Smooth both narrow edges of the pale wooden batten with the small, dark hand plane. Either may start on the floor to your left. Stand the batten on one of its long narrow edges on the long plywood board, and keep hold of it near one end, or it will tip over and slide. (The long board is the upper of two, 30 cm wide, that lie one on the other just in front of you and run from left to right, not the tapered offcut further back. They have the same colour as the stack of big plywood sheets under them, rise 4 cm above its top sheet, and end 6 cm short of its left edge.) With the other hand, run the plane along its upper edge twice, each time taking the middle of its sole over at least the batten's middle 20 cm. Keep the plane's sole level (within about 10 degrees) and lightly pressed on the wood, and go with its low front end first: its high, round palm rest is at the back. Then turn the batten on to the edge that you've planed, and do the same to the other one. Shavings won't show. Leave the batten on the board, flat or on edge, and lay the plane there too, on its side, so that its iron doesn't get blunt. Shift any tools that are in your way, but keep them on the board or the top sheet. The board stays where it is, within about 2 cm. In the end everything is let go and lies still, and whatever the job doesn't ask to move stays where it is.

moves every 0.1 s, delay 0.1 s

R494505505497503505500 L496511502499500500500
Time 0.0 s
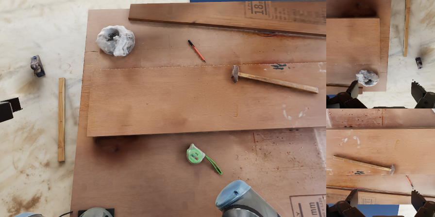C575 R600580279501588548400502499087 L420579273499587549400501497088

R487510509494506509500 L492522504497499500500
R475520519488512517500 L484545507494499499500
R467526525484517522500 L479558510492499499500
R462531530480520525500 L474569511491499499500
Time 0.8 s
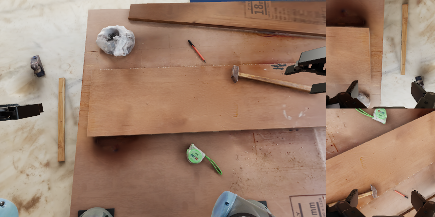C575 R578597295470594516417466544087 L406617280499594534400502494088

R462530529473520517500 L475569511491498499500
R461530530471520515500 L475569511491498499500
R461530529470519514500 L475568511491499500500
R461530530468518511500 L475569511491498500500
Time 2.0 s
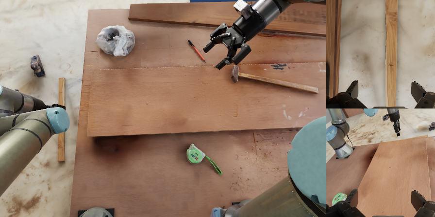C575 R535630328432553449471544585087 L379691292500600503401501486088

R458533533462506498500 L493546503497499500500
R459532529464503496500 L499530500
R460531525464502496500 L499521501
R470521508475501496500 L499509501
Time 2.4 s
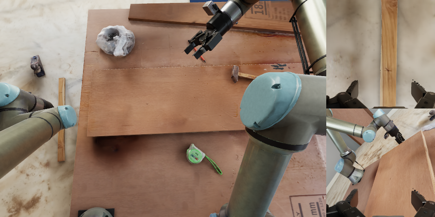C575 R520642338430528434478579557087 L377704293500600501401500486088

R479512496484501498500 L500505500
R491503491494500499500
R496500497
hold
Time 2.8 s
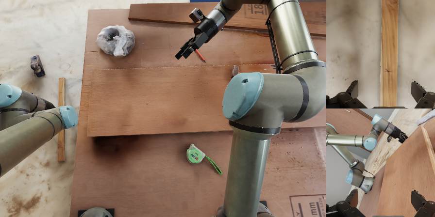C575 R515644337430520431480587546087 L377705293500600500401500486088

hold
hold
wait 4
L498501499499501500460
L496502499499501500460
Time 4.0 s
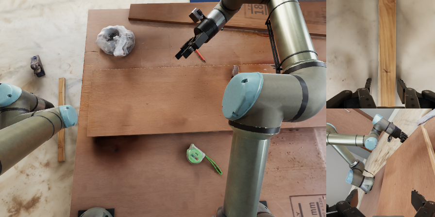C575 R515645337430520431480587546087 L376706293500600500401500486031

L500500499500500500469
L500500499500500500471
L501490499501503501471
L503480500502505501471
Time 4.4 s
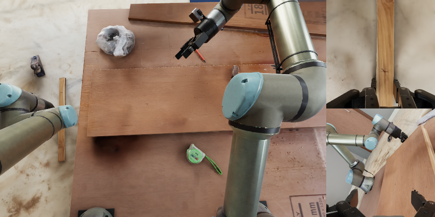C575 R515645337430520431480587546087 L376704293500600500401500488029

L518460503504511502490
L532448506506516503490
L546440508507520504490
L549442508507520505490
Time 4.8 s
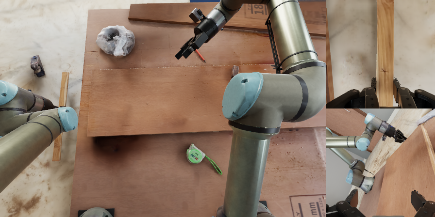C575 R515645337431520431480587546087 L385689295497600507400497505029

L556448509507522506490
L560452510507524507490
L566462511508527509490
L568467511508529510490
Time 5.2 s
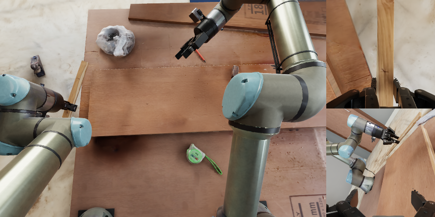C575 R515645337430520431480587546087 L407671298492598517406487533029

L571474511509530512490
L572474512508531513490
R496501496 L571473512508530515490
R492501492 L569468512507529515490
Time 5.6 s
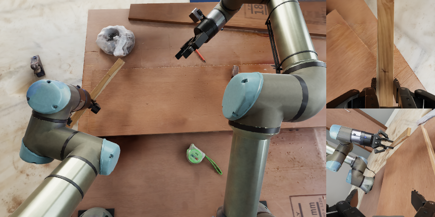C575 R515645337431520431480587546087 L433661303486594532429468563029

R484501485 L565464511506526515490
R480500480 L563462511505525515490
R477501477 L547469508504519512490
R478501478 L534478506503513509490
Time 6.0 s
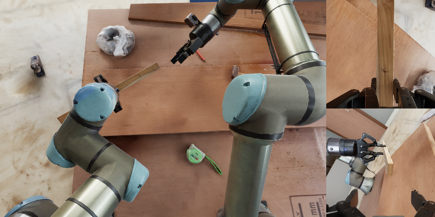C575 R509647331431520431480587545087 L456649306481588543460452578029

R482500483 L515489503502506504490
R487500488 L507494502
R494498494
R497498497
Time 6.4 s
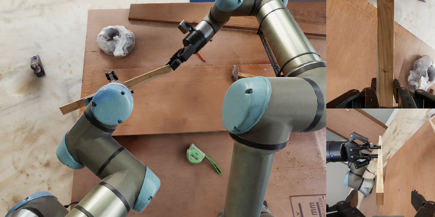C575 R504647326431520431480587545087 L459646307480586546465450579029

R500497499
hold
R500498500
R500498500
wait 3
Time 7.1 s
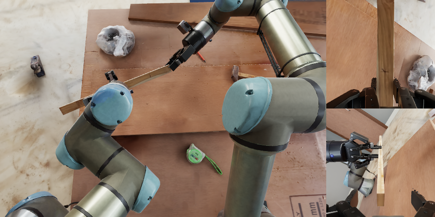C575 R504647326431520431480587546087 L459646307480586546465450579029

hold
hold
R498498497500500500460
R496495495500500500460
R496495494500500500460
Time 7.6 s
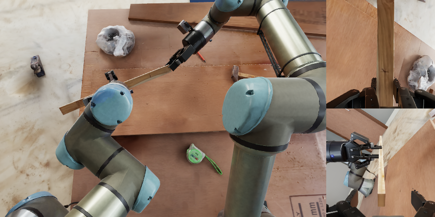C575 R503646325430520431480587545072 L459646307480586546465450579029

R497496496500500500460
R499499498500500500460
R499500499500500500460
R499501500500500500463
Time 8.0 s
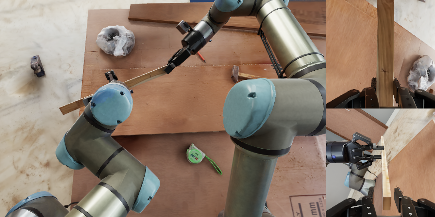C575 R502645324430520431480587545017 L459646307480586546465450579029

R500501500500500500479
R500500500500500500488
R500500500500500500488
R500500500500500500488 L501500499500500500540
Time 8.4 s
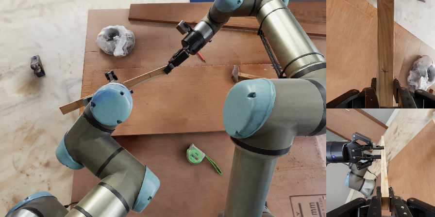C575 R502645324430520431480587545012 L459646307480586546465450579029

L501499499500500500540
L501491495499502501540
L500483492498504502540
L479485499495512505538
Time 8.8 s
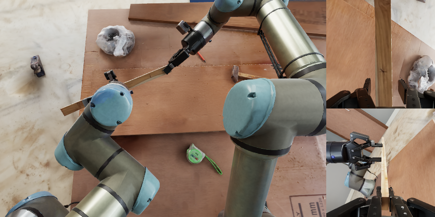C575 R502645324430520431480587545012 L459644306480587545468450580061

L457495509492517507526
R504502500501500499490 L438510521491520508514
R508503500501500498490 L437518526492519507500
R517506500502500496490 L435524529492519507500
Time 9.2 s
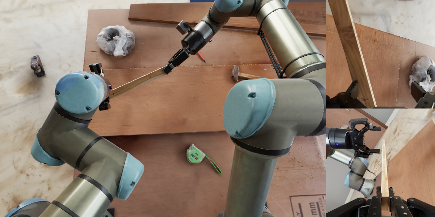C575 R503646324431521431481587546012 L441645311482589541491457590087

R523508500503500496490 L435524528492519507500
R530512500508499497490 L436525528492519507500
R533513501512499498490 L436525528493520506500
R534516501518498501490 L436525529492521506500
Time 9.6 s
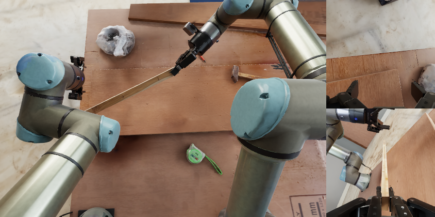C575 R514650324432532433483581556012 L414655322484592536521468592087

R533517501520498503490 L435524528492521506500
R528519500524497508490 L435524528492521506500
R524519501525497510490 L435525528493521505500
R514519501526497513490 L435525529493522505500
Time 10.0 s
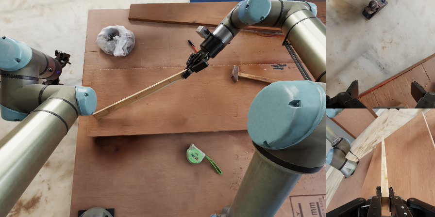C575 R523656324431543441476563574012 L394663331486594531544478587087

R507519501526497515490 L435525528492521505500
R502518501525497516490 L435525527492521505500
R501518501525497516490 L435525527493521504500
R500516501522498515490 L435526527494521504500
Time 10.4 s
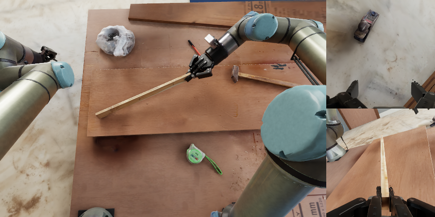C575 R525663325425546453464531588012 L370672341488596526567488573087

R500515500521499514490 L435526528494521503500
R500512500516499511490 L435526528493520503500
R500510500513500509490 L435526527493520503500
R500507501507500505490 L452531520495516502500
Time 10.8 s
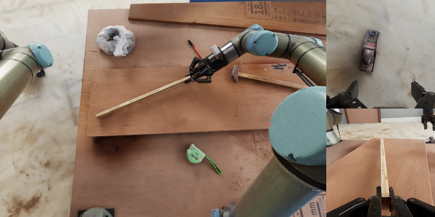C575 R525668325419544462459504591012 L346680352490597521584497554087

R501506500504500503490 L469537512496513502500
R501502500 L489532504498508501500
R501502500 L495523502499505501500
L499511500
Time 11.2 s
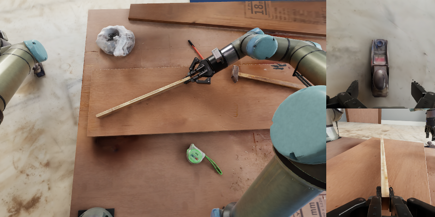C575 R525669325417543463459500591012 L339691355491598519590500543087

L500507500
hold
hold
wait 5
R500500500500500500514 L496508500500498500460
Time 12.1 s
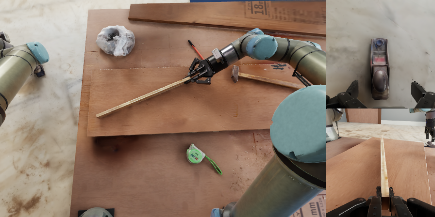C575 R525669325417543463459500591012 L338693355491598519590500543087

R500500500500500500507 L492516501500496500460
R500500500500500500507 L491518501500496500460
L494513500500497500460
L498506500500499500460
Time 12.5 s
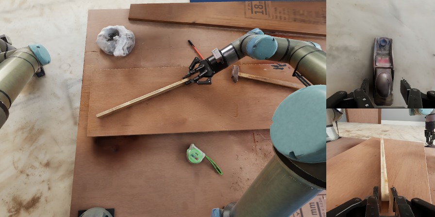C575 R525669325417543463459500591019 L336698355491598518589500546045

L499502500500499500460
L499500500500500500467
L499500499500500500467
L499491499500500500467
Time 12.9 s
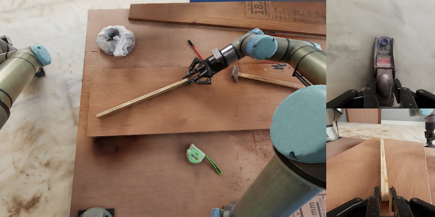C575 R525669325417543463459500591019 L336698355491598518588500547033

L499481499
L499461500500498500490
L499446502500497500490
L502437501500495500490
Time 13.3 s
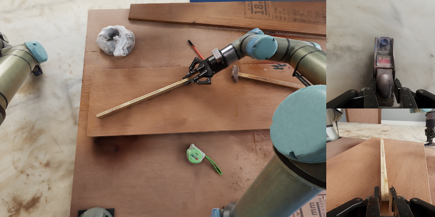C575 R525669325417543463459500591019 L336688355491598517587500548033

L507436500500495500490
L527443496500492500490
L544450493500489499490
L565469488500486499490
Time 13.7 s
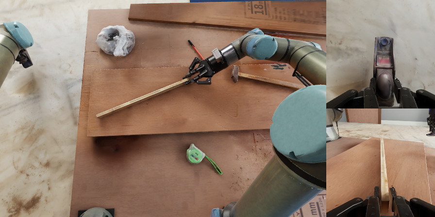C575 R525669325417543463459500591019 L344668353490598516582500557033

L571481486499484499490
L577490485499484499490
L575489486499484499490
L576489485500484499490
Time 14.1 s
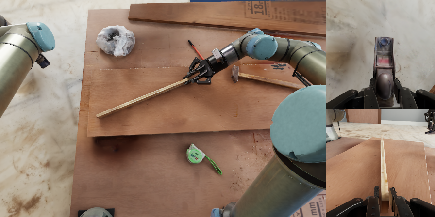C575 R525669325417543463459500591019 L375663347488599512568499574033

L576489485500483499490
L576490484500483500490
L575491485499483500490
L576490485499482500490
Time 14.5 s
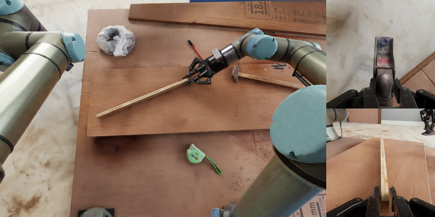C575 R525669325417543463459500591019 L402660342487599508550500587033

L576490485499482500490
L576490485500482500490
L575491485500482500490
L576491485500482500490
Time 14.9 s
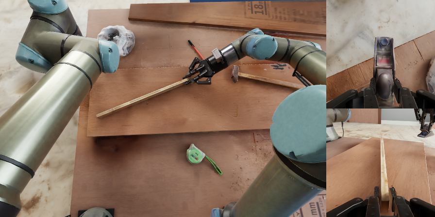C575 R525669325417543463459500591019 L427657337486599504531500595033

L576491484500482501490
L576490484500482501490
L576489486500482501490
L576489486500483501490
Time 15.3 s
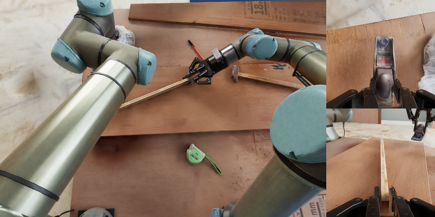C575 R525669325417543463459500591019 L454654332484599500509501600033

L577490486500483501490
L576492485500483501490
L577492486500483501490
L576492485500483502490
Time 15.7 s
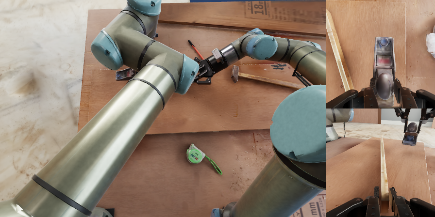C575 R525669325417543463459500591019 L482651326483598496487501599033

L577491485500483502490
L573495486500484502490
L570498488501485502490
L546509494501489501490
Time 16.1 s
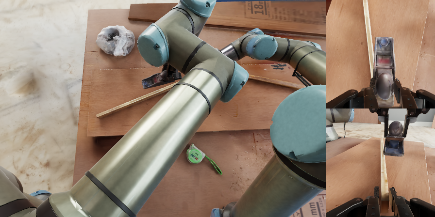C575 R525669325417543463459500591019 L509650321481598493467501594033

L526517499500493501490
L507518502500497500490
L505513501500498501490
L502505500
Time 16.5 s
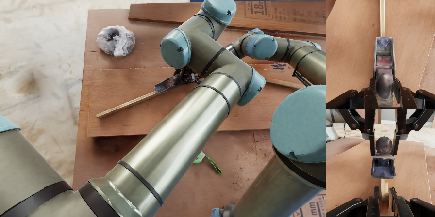C575 R525669325417543463459500591019 L516655321481598492461500592033

L501502500
hold
hold
R500500500500500500481 L500500500
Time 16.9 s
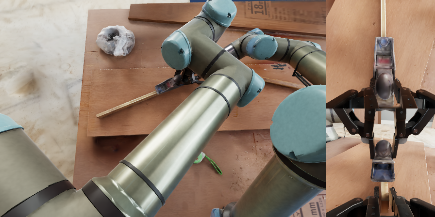C575 R525669325417543463459500591019 L516656321480598492460500592033

R500500500500500500481 L500501500
R500500500500500500481 L500502500
R500500500500500500488 L500503500
R500500500500500500488 L500503500
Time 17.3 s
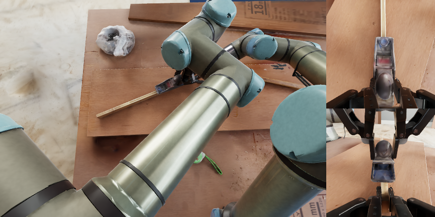C575 R525669325417543463459500591012 L516656321481598492460500592033

R500500500500500500488 L500504500
L500504500
L500504499
L500503499
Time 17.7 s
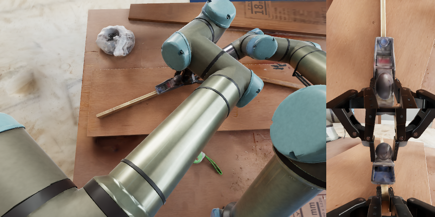C575 R525669325417543463459500591012 L516657321481598492460500592033

L499503499
L499503500
L499504500
L500504500
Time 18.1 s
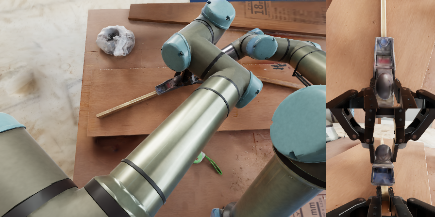C575 R525669325417543463459500591012 L516658321481598492460500592033

L499503500
L499503500
L499504500
L500500500
hold
L500499500
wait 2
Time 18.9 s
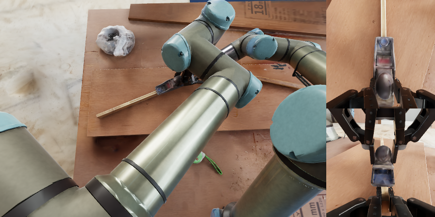C575 R525669325417543463459500591012 L516658321481598492460500592033

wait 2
L498497499501500497490
L497495499503500494490
L488495495503500493490
L481497492502500496490
L467499485501500497490
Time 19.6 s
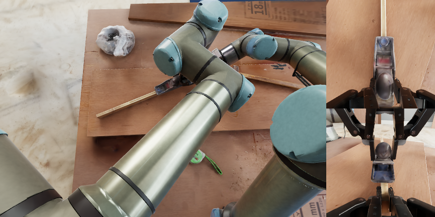C575 R525669325417543463459500591012 L512657319487599495460500592033

L460499482
L452499479501500497490
L452499479
L451499479501500497490
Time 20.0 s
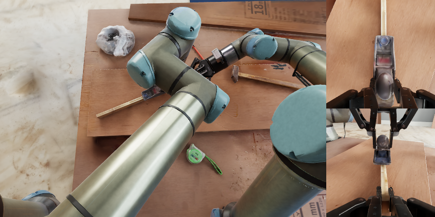C575 R525669325417543463459500591012 L497657313490599496460500592033

L451499479
L451499479501500497490
L451499478501500497490
L452500478502500497490
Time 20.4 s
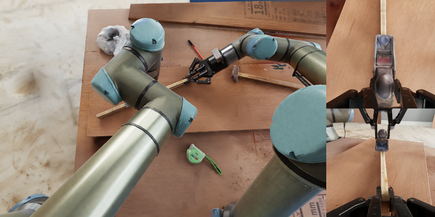C575 R525669325417543463459500591012 L477657304493600497460500592033

L452500478501500498490
L454500480501500497490
L455499481502500496490
L468499486502500496490
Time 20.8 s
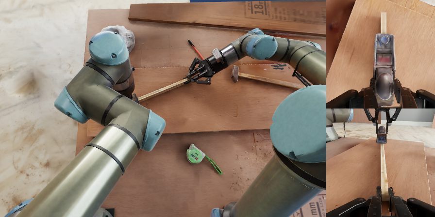C575 R525669325417543463459500591012 L461656297497600499460500592033

L478499490
L499495499
L509491504
L534490515
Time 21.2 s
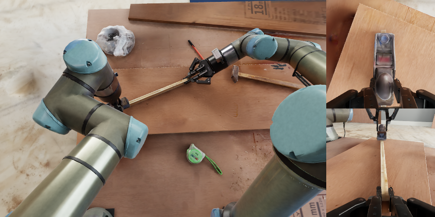C575 R525669325417543463459500591012 L459655296498600499460500592033

L549494521
L570498529
L577499533
L583501536
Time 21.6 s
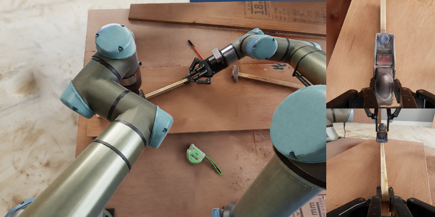C575 R525669325417543463459500591012 L481653306498600499460500592033

L582502535
L574505531
L566507528
L544508519
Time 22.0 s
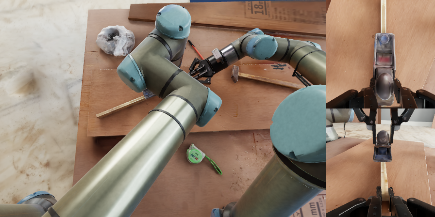C575 R525669325417543463459500591012 L511655319498600499460500592033

L530506512
L507503502501500498490
L498501498501500497490
L481500491501500496490
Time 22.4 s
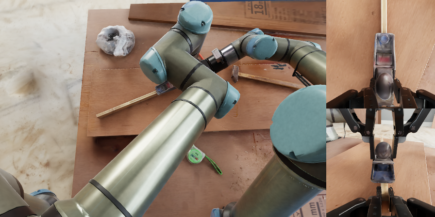C575 R525669325417543463459500591012 L515656320500600500460500592033

L473499489501500497490
L462499484502500497490
L458499482502500497490
L454499480501500497490
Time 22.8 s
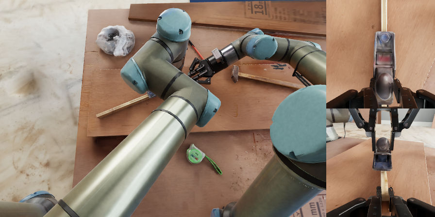C575 R525669325417543463459500591012 L501656315504600502460500592033

L454499480501500497490
L454499480
L454499480501500498490
L455499480501500497490
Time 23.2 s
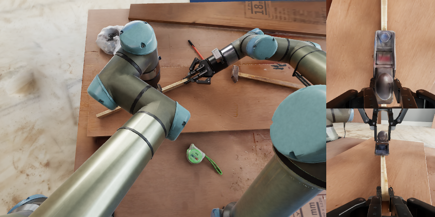C575 R525669325417543463459500591012 L484656307507600503460500592033

L455499480501500497490
L455500480501500497490
L454500480
L456500481502500497490
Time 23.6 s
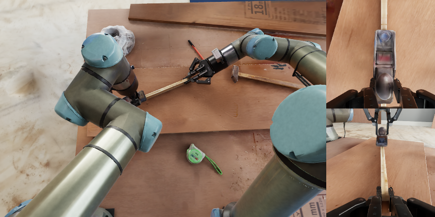C575 R525669325417543463459500591012 L468656300510599504460500592033

L459499482502500496490
L470499487502500496490
L480499491
L492500496
